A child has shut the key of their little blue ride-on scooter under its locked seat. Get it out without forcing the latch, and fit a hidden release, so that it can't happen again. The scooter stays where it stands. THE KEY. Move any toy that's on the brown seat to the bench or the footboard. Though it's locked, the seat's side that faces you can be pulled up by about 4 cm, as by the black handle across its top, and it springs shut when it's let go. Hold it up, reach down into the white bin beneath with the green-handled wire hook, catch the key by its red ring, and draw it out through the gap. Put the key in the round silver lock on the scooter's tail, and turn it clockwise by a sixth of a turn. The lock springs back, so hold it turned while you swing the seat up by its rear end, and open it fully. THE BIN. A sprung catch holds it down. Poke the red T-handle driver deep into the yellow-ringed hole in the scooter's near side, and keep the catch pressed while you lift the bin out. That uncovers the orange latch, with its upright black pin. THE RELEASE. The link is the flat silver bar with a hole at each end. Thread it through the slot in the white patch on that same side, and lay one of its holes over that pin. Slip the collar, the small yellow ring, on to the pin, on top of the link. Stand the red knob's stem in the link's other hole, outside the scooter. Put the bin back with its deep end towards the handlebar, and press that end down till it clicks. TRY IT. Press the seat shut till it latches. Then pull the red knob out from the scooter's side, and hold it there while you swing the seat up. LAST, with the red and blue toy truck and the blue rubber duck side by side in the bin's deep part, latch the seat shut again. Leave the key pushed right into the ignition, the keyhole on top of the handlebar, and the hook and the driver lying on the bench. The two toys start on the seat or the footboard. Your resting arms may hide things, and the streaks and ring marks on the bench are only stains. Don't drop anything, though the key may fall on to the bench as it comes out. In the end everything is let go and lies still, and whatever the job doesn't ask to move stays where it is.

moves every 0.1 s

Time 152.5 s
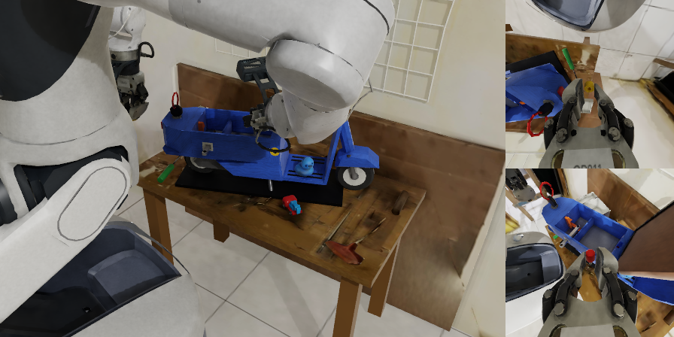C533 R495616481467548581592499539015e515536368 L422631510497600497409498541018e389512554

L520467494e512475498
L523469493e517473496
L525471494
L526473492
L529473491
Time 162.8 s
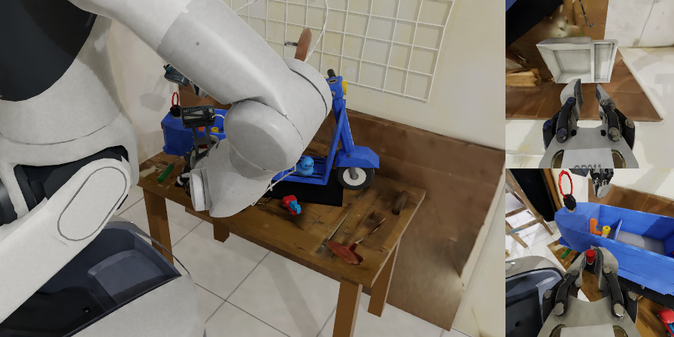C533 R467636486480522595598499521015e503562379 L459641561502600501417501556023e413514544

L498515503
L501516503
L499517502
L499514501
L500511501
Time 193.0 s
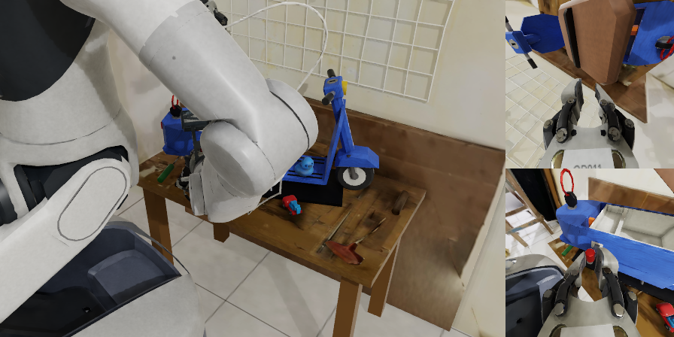C533 R467636483480522595598499520016e498565370 L478594517546588491414547520021e402477543

L470490506496500483500
L474497504497499491500e463507517
L482502502497498491500e471513514
L487501500496500484500
L478509501494499484500
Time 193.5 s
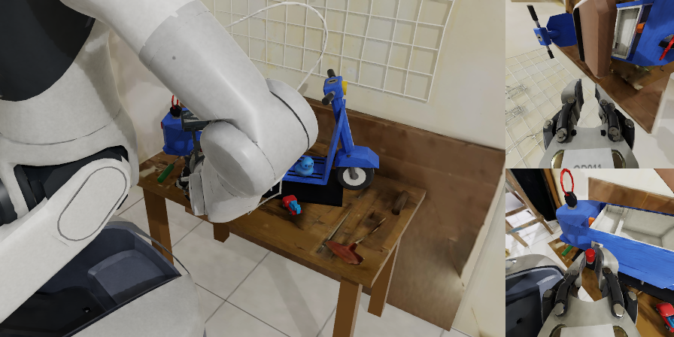C533 R467636483480522595598499520016e498565370 L470591519569571486431570517021e385483551

L479511503494499483500
L479513503495499483500
L480515505495498484500
L483517505495498484500
L485518505496498484500
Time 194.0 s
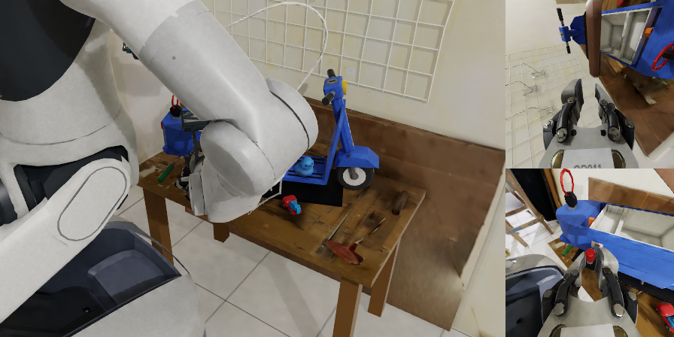C533 R467636483480522595598499520016e498565370 L462596520589542480459591510021e377500556

L487526503496498485500e488552503
L490533503496499486500e488559499
L495533504496498488500
L501529503497498489500
L512519497499500494500e500535492
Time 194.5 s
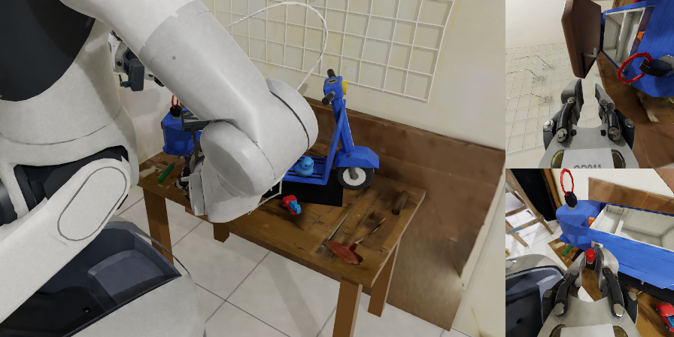C533 R467636483480522595598499520016e498565370 L461609520596519479481598504021e377523554

L519513496e496522494
L525502499
L525501497
L522489496
L518478496e486494503
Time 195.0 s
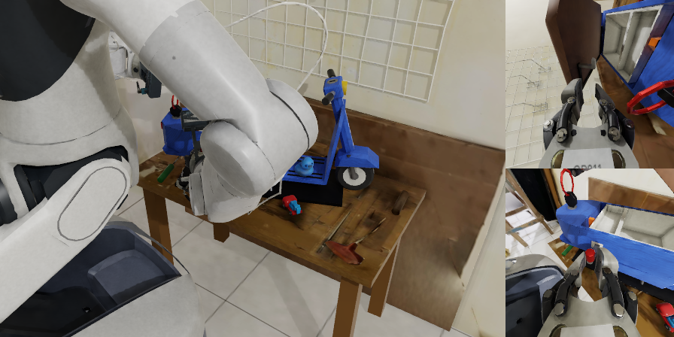C533 R467636483480522595598499520016e498565370 L471610518596520479481598505021e379528553

L522467496500500501500e482488504
L526462498500498502500
L533457495500500501500
L535458493501500502500
L539462493501500502500
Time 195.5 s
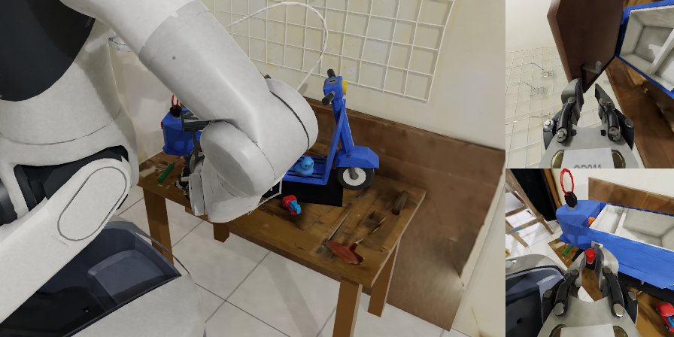C533 R467636483480522595598499520016e498565370 L484595516594527481473596505020e377520555

L542463490501501502500
L540470491501501502500e517493499
L537476491501501501500e517498498
L530482494500500501500
L530486494501500502500
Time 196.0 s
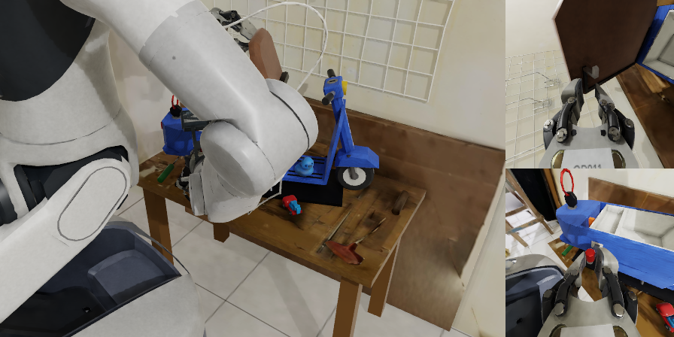C533 R467636483480522595598499520016e498565370 L501585512592533481468594506020e386517554

L534487494501500502500
L532487494
L528491495501501500500
L524495496501500501500
L520495497501500501500
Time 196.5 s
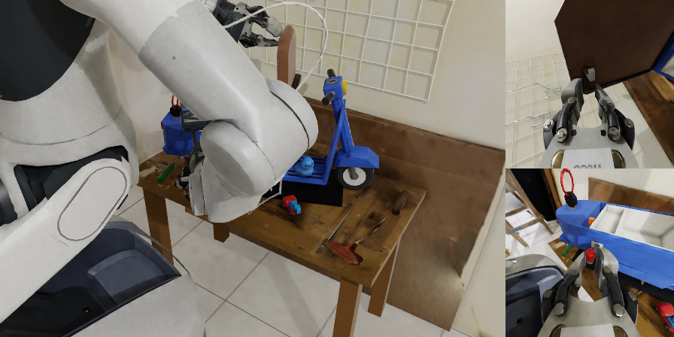C533 R467636483480522595598499520016e498565370 L514582509591536480465593507020e397517552

L516496498
L514496499501500501500
L511496499
L509495499e503504498
L506496500e501504499
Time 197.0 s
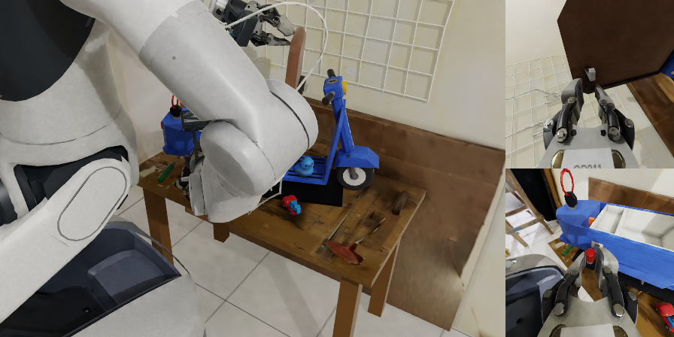C533 R467636483480522595598499520016e498565370 L520582508591538481463593509020e401517550

L506498500
L507499499
L507499499
L506499499
L504499500
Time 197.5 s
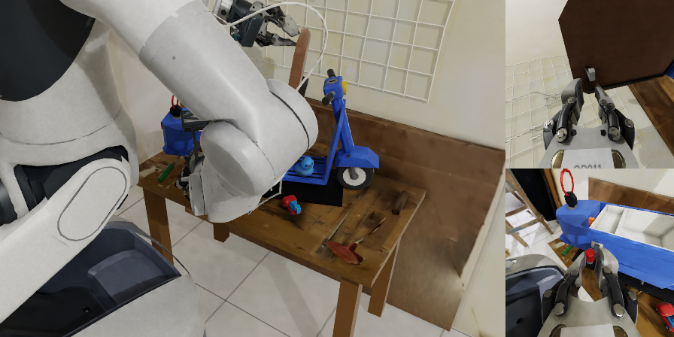C533 R467636483480522595598499520016e498565370 L522582507591538481463593509020e403518549

L502499500
hold
hold
R500500500500500500514 L486497504
R500500500500500500514 L471496508
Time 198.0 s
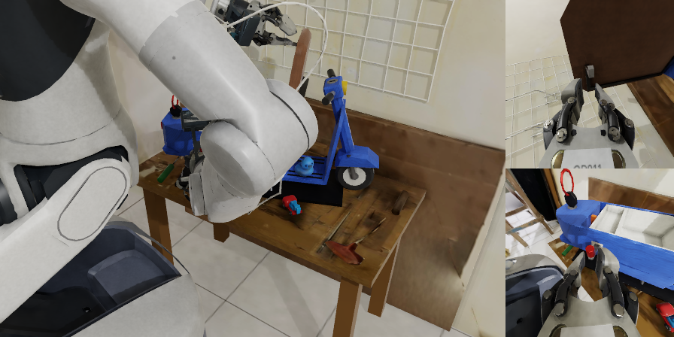C533 R467636483480523595598499520023e498565370 L519581508591537481464593508020e400517550

R500500500500500500510 L465496510
R502497491 L465496509
R504495482 L465495509
R505496479 L465496509
R508496482498502501500 L465498509500500503500
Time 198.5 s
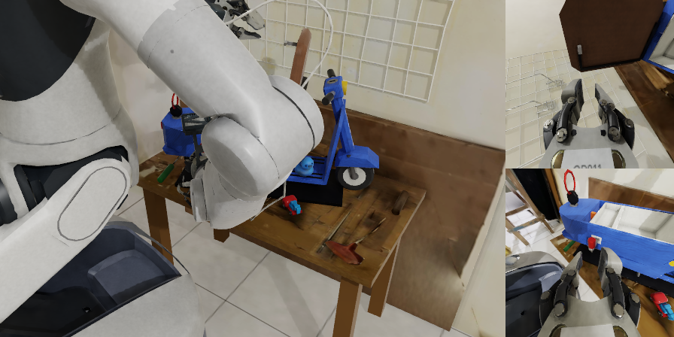C533 R469635476481523595598499520029e499562365 L501580513590538481463592508020e384513555

R512496484495504502500 L464501509500501506500e464494505
R513495486494505502500 L466501509501501506500e464495503
R517494489494506501500 L467502510500500506500
R521495491492507502500 L466505509500501508500
R522495492491508502500 L466505510501501509500
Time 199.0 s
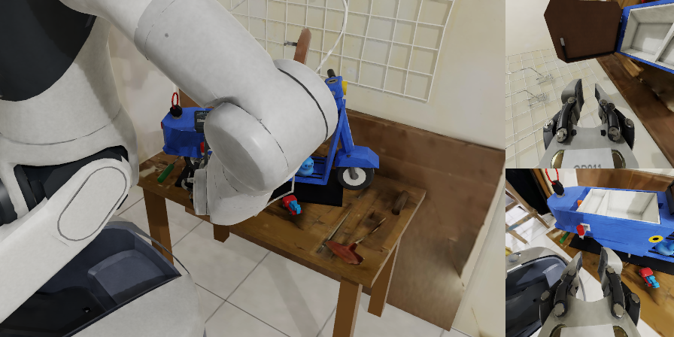C533 R477634469489536593599505509029e500554358 L483583518584550480451586510020e367509556

R522493493492508502500 L467505510501501508500
R522493493492507502500 L466505510500501508500
R523494493492507502500 L466505511501501509500
R523494493492508502500 L467504511501501508500
R522494493491508502500 L467504510501501508500
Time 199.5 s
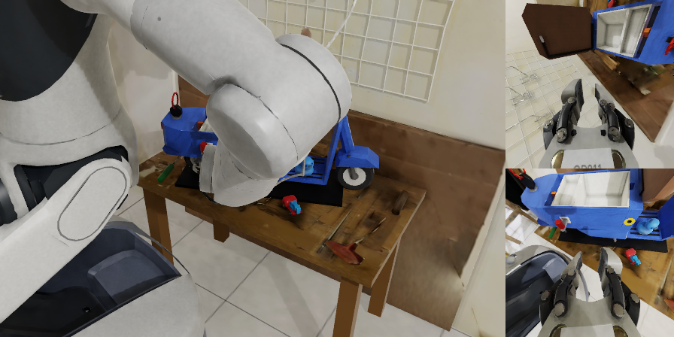C533 R487633463500551586599511494029e502547352 L466586524574564478437577513020e352505553

R522493493492507502500 L467506510501501509500
R523493493492507501500 L468505510500501508500e471501489
R523494493491508501500 L467505511500501508500e471502488
R522493494492508502500 L467505510500500508500
R522493493492508502500 L467505510501500508500
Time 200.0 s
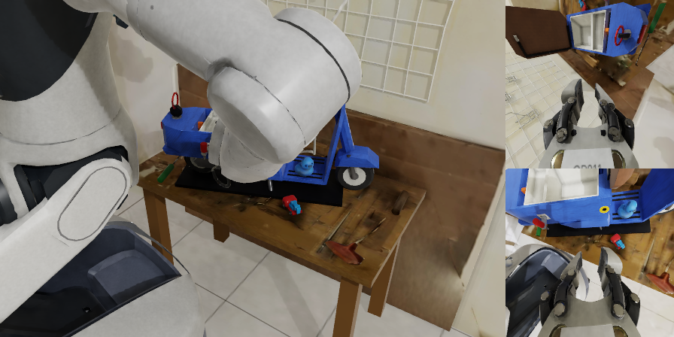C533 R498632458508566575597513478029e502540349 L448590529562575478426566515020e339505548

R523494492492508502500 L467505510501501508500
R523493493492507502500 L468505510501501508500
R515494498497513510500 L468505510501501508500
R506495503503520518500e496503496 L467505510501501509500
R501498502504521520500e495505496 L467505510500500509500
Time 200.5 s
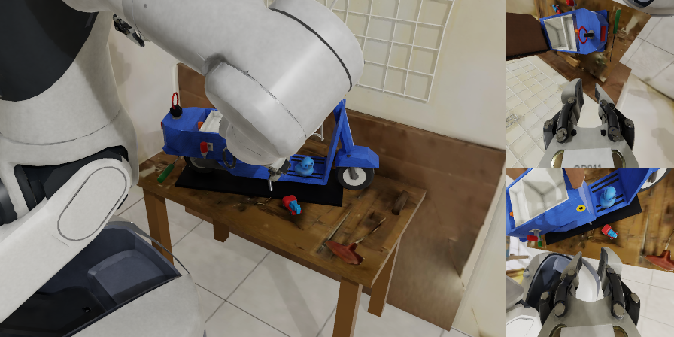C533 R505630456511572568584530454029e502538347 L430594534548585477416552518020e329504542

R500500501504521520500 L468505511500500508500
R501499502504522520500 L468505513501500508500
R501499501504521520500 L468505513501500508500
R501499501505525525500 L482503507501500504500
R501499501505531530500 L495501503
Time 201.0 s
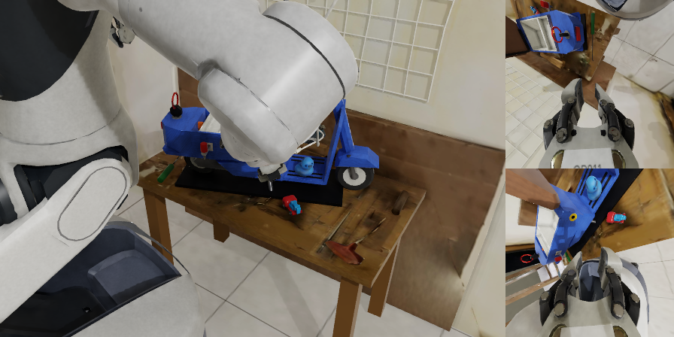C533 R505630455510572569534562430029e501539346 L416596538537590478411542519020e323504537

R503499501505532530500
R501499502506531530500
R501499502506531531500
R501500501505532531500
R502499501505532530500
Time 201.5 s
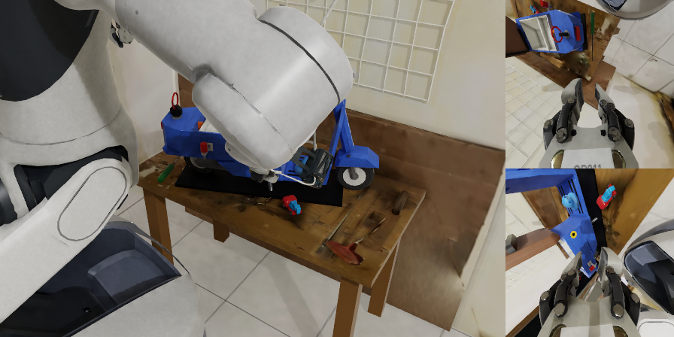C533 R506631455510571569451564441029e499541346 L416596539537590478411542519020e323504537

R500499502506531530500
R505510508499519521500
R511521513492507514500e497527514
R518522517491505511500e498531519
R519522516492506511500
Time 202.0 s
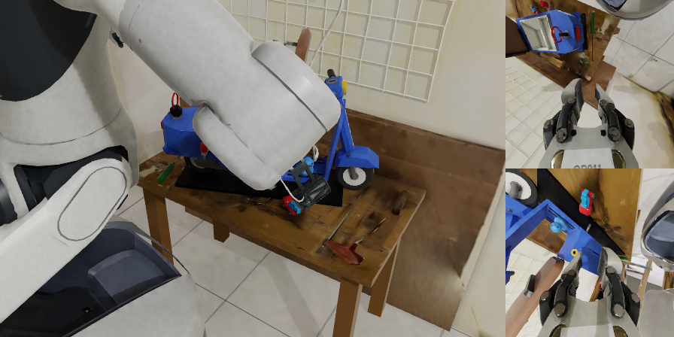C533 R508639458503579562421539454029e499548350 L416596539537590478411542519020e323504537

R517523516491505511500
R518522517491505511500
R517520517492504510500
R515517514493503508500
R513513512495503507500
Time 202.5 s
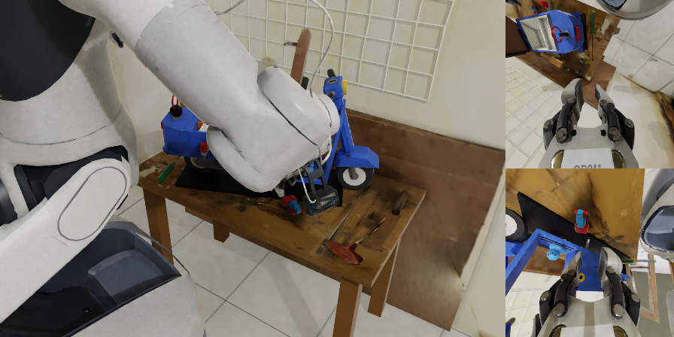C533 R514652464489587547412513455029e500560366 L416596539537590478411542519020e323504537

R508507508498502504500
R507506506498502502500
R505507505497502504500
R504506506497501504500
R505505505497501503500
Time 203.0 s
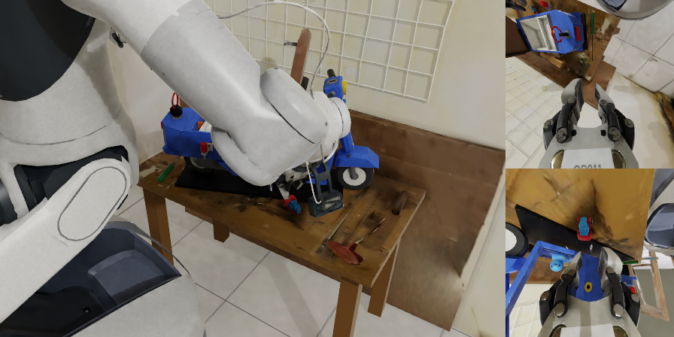C533 R517656466485589543410505457029e500563373 L416596539537590478411542519020e323504537

R504504506498501503500
R504504505498501502500
R503505504498501502500
R502504505499501503500
R502502503
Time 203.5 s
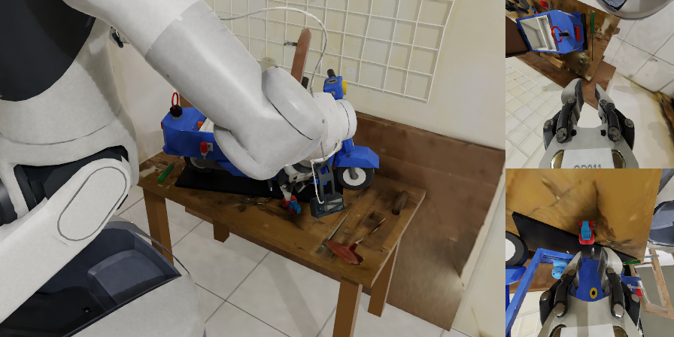C533 R518658468482590540409500459029e501565377 L416596539537590478411542519020e323504537

R501500502
R500499502
R500499502
R500499502
R499499503
R499499503
R500499502
R500499502
R500499502
R500499502
R500498502
R500498502
R499499502
hold
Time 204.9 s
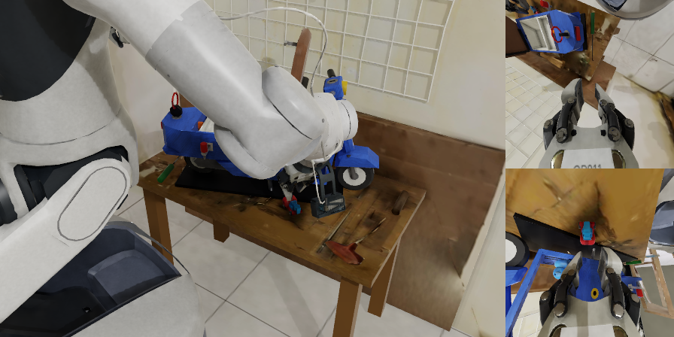C533 R519658468482590540409499459029e501565378 L416596539537590478411542519020e323504537

R498509504500499500519
R497516507500498500519
R496517506500498500511
R499511504
R500510503
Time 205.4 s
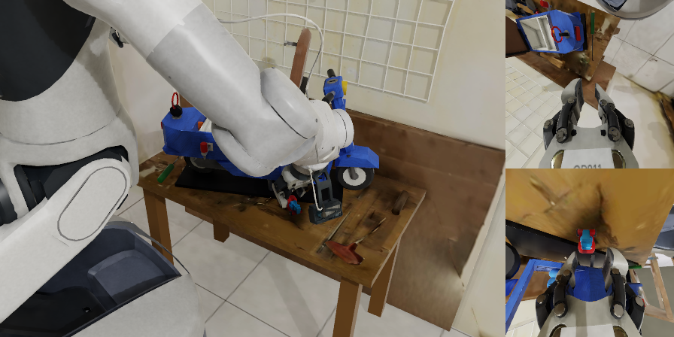C533 R518665470481590540410500457047e500567383 L416596539537590478411542519020e323504537

R501509503
R501508502
R501507502
R501507502
R500507502e503498508
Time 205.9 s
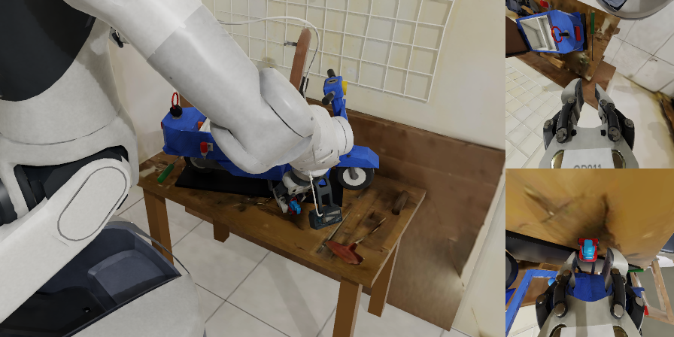C533 R518669471481590540410500457047e499568386 L416596539537590478411542519020e323504537

R500506502e504497508
R501503501
hold
R500500502
R500500502
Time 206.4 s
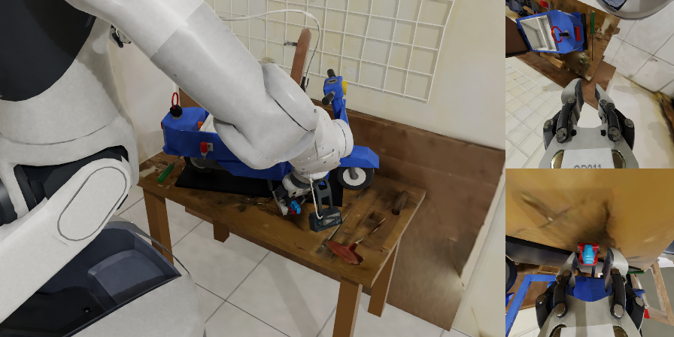C533 R518670471481590539410500457047e500568387 L416596539537590478411542519020e323504537

R500499502
R500499502
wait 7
R500500500500500500470
R500500500500500500470
R500500500500500500482
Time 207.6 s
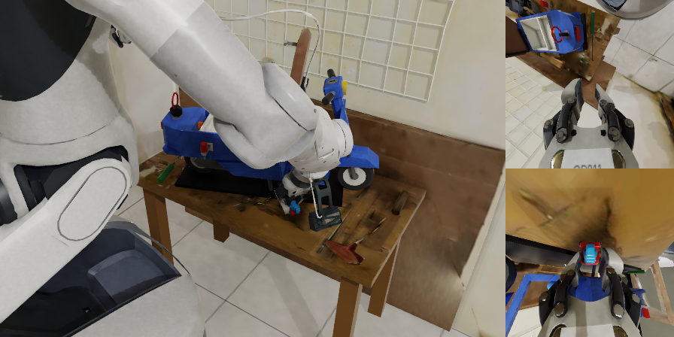C533 R518670471481590540410500457032e500568388 L416596539537590478411542519020e323504537

R500500500500499500487
R500500500500499500487
R500500500500500500487
R498477496
R495454493
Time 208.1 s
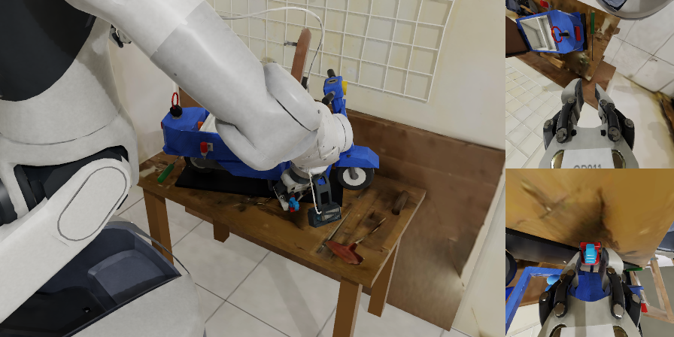C533 R517664470481590539410499457032e501566383 L416596539537590478411542519020e323504537

R491443496501505498490
R484444499502510496490
R476446499502513495490
R474447499502515495490
R472449504502516495490e490501480
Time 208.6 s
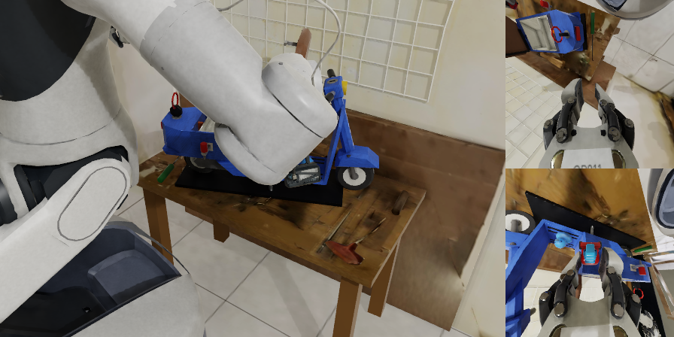C533 R510637469499591542402508481032e501560367 L416596539537590478411542519020e323504537

R473451507502516494490e488508491
R477463519503515495490
R483476528503514495490
R489487522502510497490
R491492525501508498490
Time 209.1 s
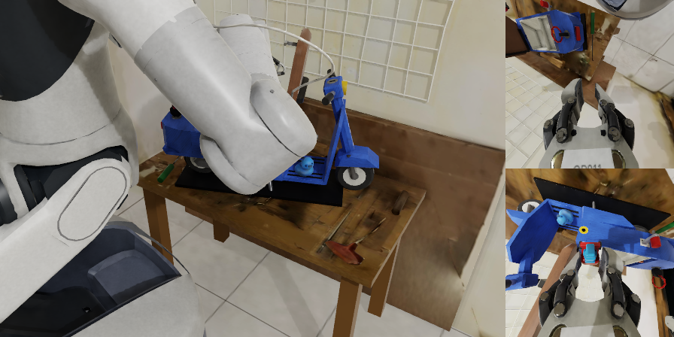C533 R502623478518589542402517507032e497567374 L416596539537590478411542519020e323504537

R496495531501511496490
R494496535502511496490
R494499534501512496490
R495500535500513496490
R495500532500511497490
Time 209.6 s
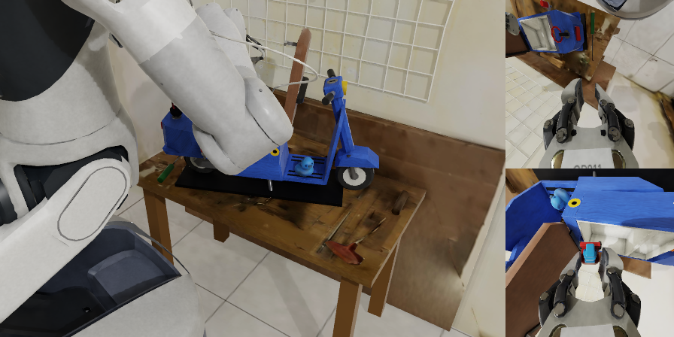C533 R501621495534586538407524529032e492574394 L416596539537590478411542519020e323504537

R499510521500505498490
R502521512
R503529504
R502529502
R501525500
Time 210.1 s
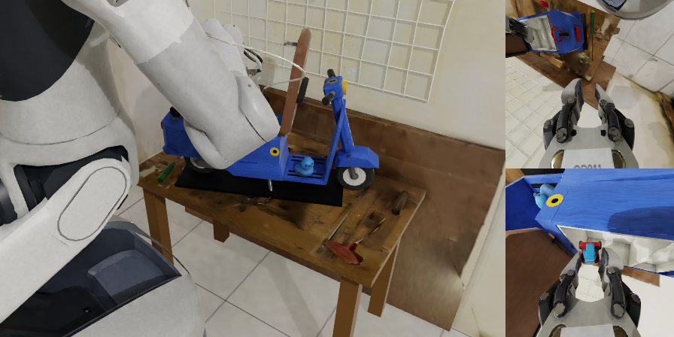C533 R502631500537585537409525532032e488576400 L416596539537590478411542519020e323504537

R501520500
R500517500
R501514500
R500511500
R500507499
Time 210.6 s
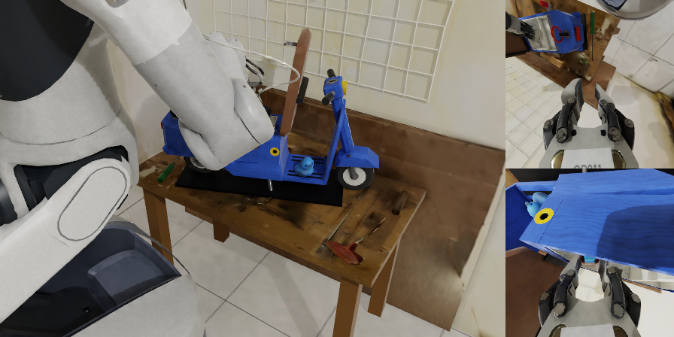C533 R503638501537585537409525532032e486577400 L416596539537590478411542519020e323504537

R499506499
R500507500
R500509500
R500509500
R499507500
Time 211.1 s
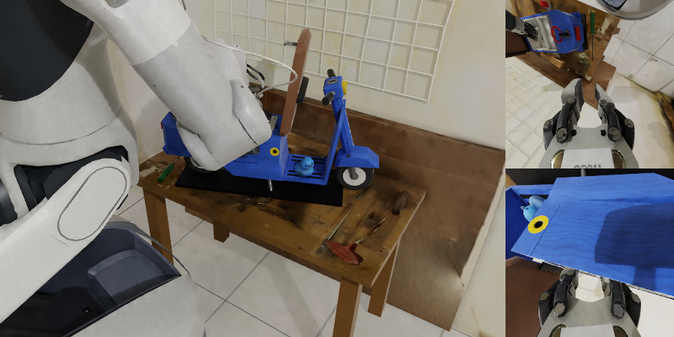C533 R503641501537585537409525532032e486578401 L416596539537590478411542519020e323504537

R499504500
R499503499
R499502499
R499502499
R499502499
R499502499
R499502499
R499501499
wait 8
R500501499500501500514
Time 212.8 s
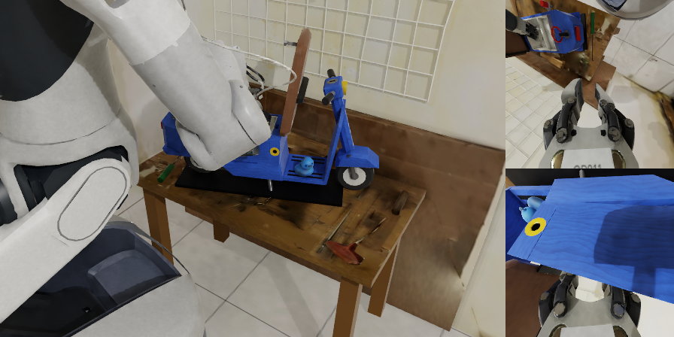C533 R503642501537585537409525532033e485578401 L416596539537590478411542519020e323504537

R500501499500501500509
R500500500500500500505
R501498502
R502498502
R502499502
R500484500
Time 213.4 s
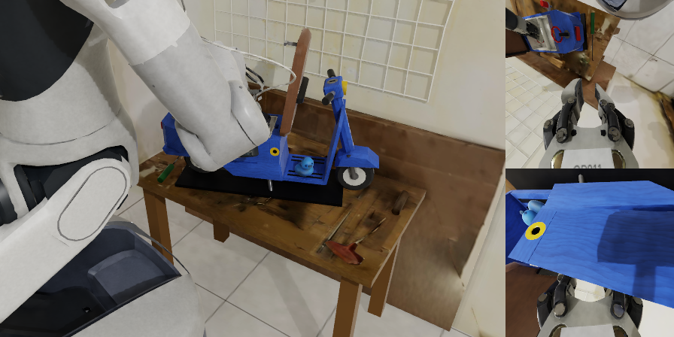C533 R502642501536586536409525532040e485578401 L416596539537590478411542519020e323504537

R498470498
R499462500
R500462500
R500467499
R501472497
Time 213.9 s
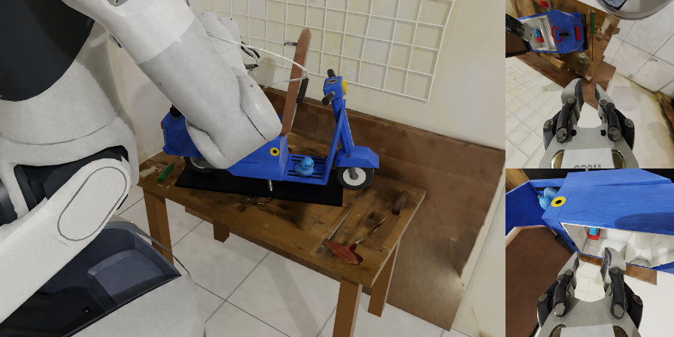C533 R499627498536586536408525531040e489576398 L416596539537590478411542519020e323504537

R500481484
R500486472
R499490467
R501492467502500500500
R504494467504500500500
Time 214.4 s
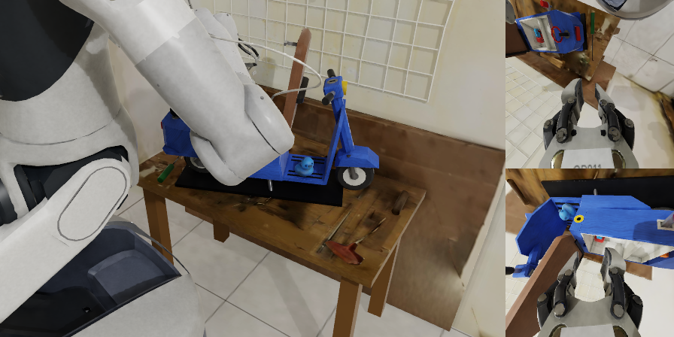C533 R499621483536585538408525532040e492573384 L416596539537590478411542519020e323504537

R505497472503500500500
R510500478509499500500
R517502480517498501500
R522507474517498501500
R525508474517497501500
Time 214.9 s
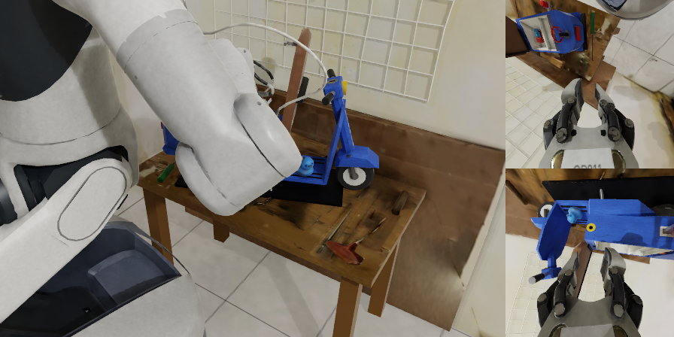C533 R505623473531574559406514532040e492565360 L416596539537590478411542519020e323504537

R526511478517497501500
R529513480516498501500
R530517486514498501500
R534521492511499500500
R533520496510499500500e492510502
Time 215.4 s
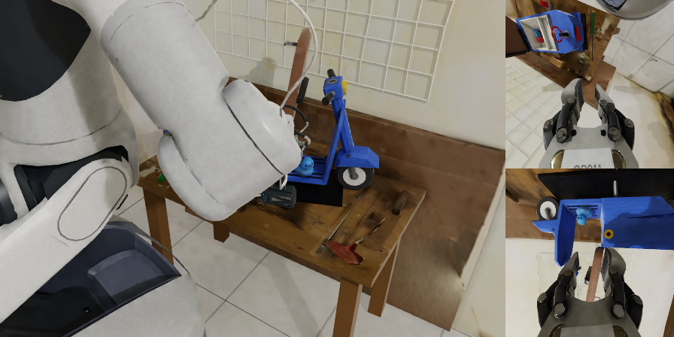C533 R517630467525556579404503528040e490557348 L416596539537590478411542519020e323504537

R529518502509500500500e491516508
R524516505506501500500
R518512507505500499500
R513507509503500499500
R507507509
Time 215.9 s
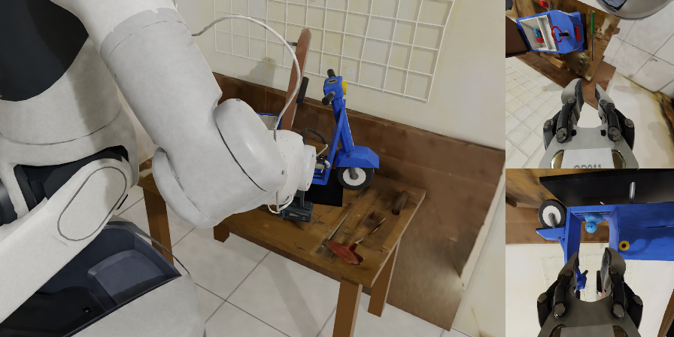C533 R525638470524549584404500528040e487564353 L416596539537590478411542519020e323504537

R505504510
R504503508
R504503507
R504503507
R504503507
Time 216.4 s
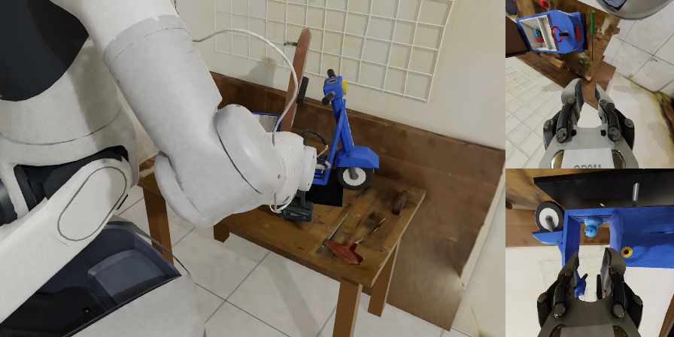C533 R526640474524549584404500528040e487567357 L416596539537590478411542519020e323504537

R504502507
R503500504
R502498502
R502498501
R502498501
R502498501
R502498501
R502499501
R502499501
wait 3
R505508511500500500508
R508515519500500500508
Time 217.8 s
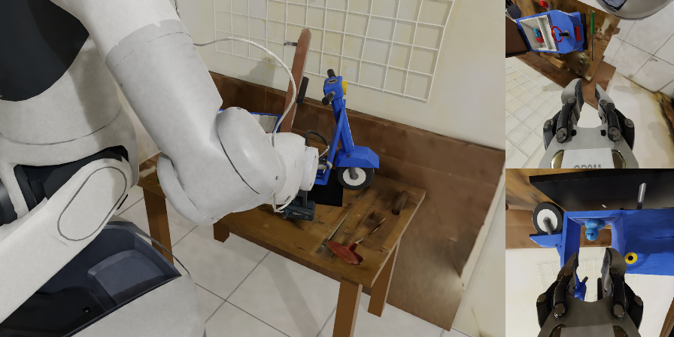C533 R528643478524549584404500528045e487569361 L416596539537590478411542519020e323504537

R505511515500501500505
R504510512
R504511513
R503510514
R502505508
